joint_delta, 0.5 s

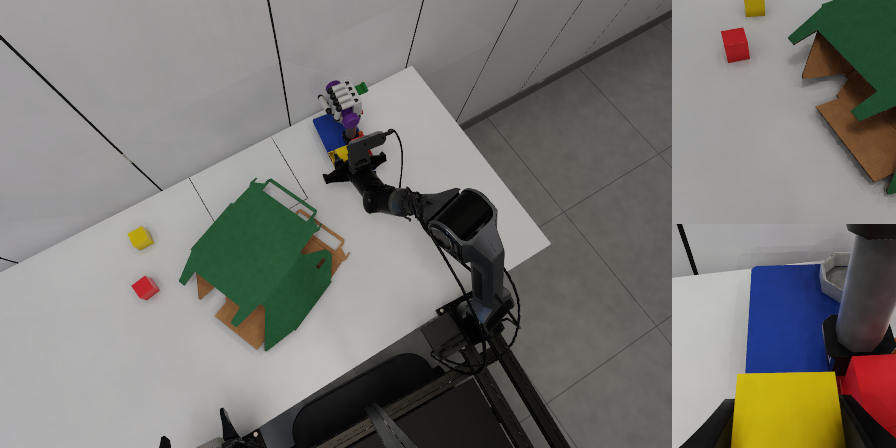R joints 14 119 -56 39 -28 -24, 503 -259 84, 83 -11 -54, -14 -99 -1, 40. L joints 1 -1 -30 -4 67 6, 102 291 247, 84 -7 -54, -10 -99 -3, 100. Camera 79 19 1038, 27 -16 -95, -51 -86 0

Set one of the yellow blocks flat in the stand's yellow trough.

R495537455501506490460
